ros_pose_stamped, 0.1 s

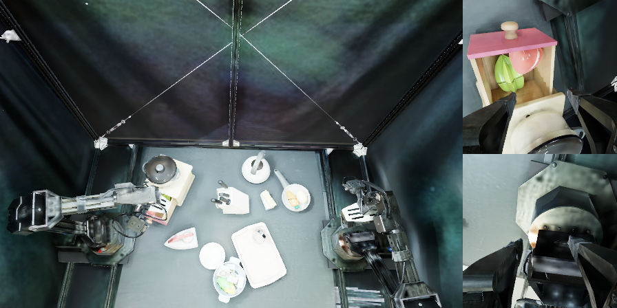R 42 -432 171, -12 11 -99, 21 -97 -14, 50. L 117 300 156, 18 30 -94, 29 89 34, 59. Camera -211 10 1227, 44 -1 -90, 2 -100 2
right_pose: {position: {x: 0.0420, y: -0.4315, z: 0.1710}, orientation: {x: -0.990, y: -0.111, z: 0.056, w: 0.063}}
right_gripper: {position: 0.0498}
left_pose: {position: {x: 0.1174, y: 0.3000, z: 0.1555}, orientation: {x: 0.161, y: 0.971, z: 0.163, w: 0.067}}
left_gripper: {position: 0.0587}

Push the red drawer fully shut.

right_pose: {position: {x: 0.0419, y: -0.4313, z: 0.1710}, orientation: {x: -0.990, y: -0.111, z: 0.056, w: 0.064}}
right_gripper: {position: 0.0491}
left_pose: {position: {x: 0.1173, y: 0.2972, z: 0.1569}, orientation: {x: 0.168, y: 0.971, z: 0.158, w: 0.068}}
left_gripper: {position: 0.0592}
